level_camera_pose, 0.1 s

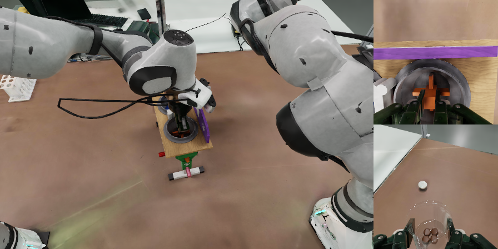R 384 488 827, 59 76 28, 47 -4 -88, 51. L -23 652 497, -1 100 1, 24 1 -97, 18. Camera 857, 0 79 62, 100 0 0
R596622457559576528547496412051 L494663374499600501524501403018

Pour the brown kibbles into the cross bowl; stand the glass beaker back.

R596622457559576528547496412011 L495663375499600501524501403000
